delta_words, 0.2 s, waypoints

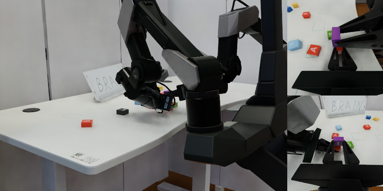R 92 224 1137, -75 27 60, 62 -1 78, 29. L 84 268 1132, 57 41 71, 78 1 -63, 14. Camera 283, 0 20 98, 100 0 0

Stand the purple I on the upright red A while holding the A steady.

R up 2 near 3 tipaway 0 close 29 L right 0 tipaway 0 close 14
